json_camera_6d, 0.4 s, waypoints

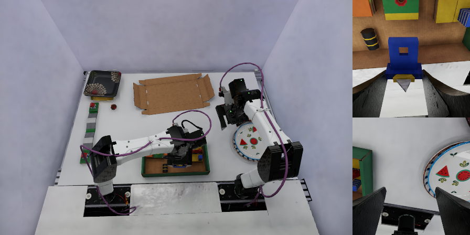R 251 36 913, -8 29 95, 97 -21 15, 73. L 15 207 864, 2 38 92, 100 1 -3, 52. Camera 953, 1 -51 -86
{"right": {"position": [0.251, 0.036, 0.913], "rotation": [-0.245, -0.933, 0.265, 0.966, -0.212, 0.148], "gripper": 0.073}, "left": {"position": [0.015, 0.207, 0.864], "rotation": [0.021, -0.924, 0.383, 1.000, 0.011, -0.029], "gripper": 0.052}}

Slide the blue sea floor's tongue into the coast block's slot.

{"right": {"position": [0.251, 0.036, 0.913], "rotation": [-0.239, -0.933, 0.267, 0.968, -0.207, 0.144], "gripper": 0.073}, "left": {"position": [0.014, 0.224, 0.897], "rotation": [0.006, -0.923, 0.384, 1.000, 0.006, -0.002], "gripper": 0.011}}
